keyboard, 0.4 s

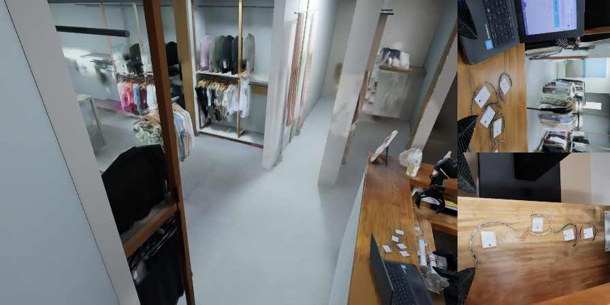R 1320 1237 1286, -25 87 -43, -87 0 50, 94. L 972 1096 831, -79 27 55, 56 -1 83, 95. Camera 1361, 0 51 86, 100 0 0

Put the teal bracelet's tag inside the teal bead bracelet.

R> a1 s2
